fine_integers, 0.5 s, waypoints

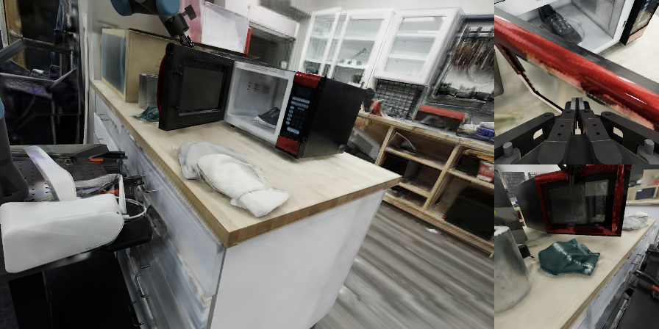R 577 222 253, 56 -33 -76, -50 -87 1, 1. Camera 130 -659 267, 62 69 -37, 78 -60 19
57692,22209,25286,26967,-7134,9808,113

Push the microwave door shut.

59286,18333,25195,27639,-5665,10058,29
